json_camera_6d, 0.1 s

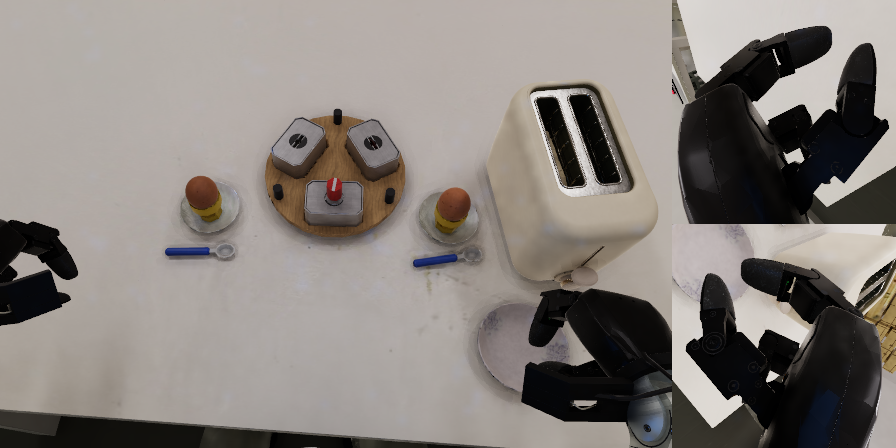R 221 136 550, -26 46 85, -10 -89 45, 17, tips 6 73 129, 4 97 125, -40 44 61. L -309 69 586, 44 43 79, -1 88 -47, 17, tips -2 -74 129, -2 -96 131, -41 -42 56. Camera 677, 0 -45 -89
{"right": {"position": [0.221, 0.136, 0.550], "rotation": [-0.960, -0.034, -0.278, -0.100, -0.886, 0.453], "gripper": 0.017, "thumb": [0.006, 0.073, 0.129], "index": [0.004, 0.097, 0.125], "middle": [-0.040, 0.044, 0.061]}, "left": {"position": [-0.309, 0.069, 0.586], "rotation": [0.900, -0.197, -0.389, -0.010, 0.883, -0.470], "gripper": 0.017, "thumb": [-0.002, -0.074, 0.129], "index": [-0.002, -0.096, 0.131], "middle": [-0.041, -0.042, 0.056]}}

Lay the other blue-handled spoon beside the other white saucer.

{"right": {"position": [0.221, 0.136, 0.550], "rotation": [-0.960, -0.035, -0.278, -0.099, -0.887, 0.452], "gripper": 0.024, "thumb": [0.006, 0.074, 0.129], "index": [0.005, 0.096, 0.125], "middle": [-0.040, 0.044, 0.061]}, "left": {"position": [-0.310, 0.069, 0.583], "rotation": [0.898, -0.205, -0.391, -0.004, 0.882, -0.471], "gripper": 0.024, "thumb": [-0.002, -0.075, 0.129], "index": [-0.001, -0.095, 0.131], "middle": [-0.041, -0.042, 0.056]}}
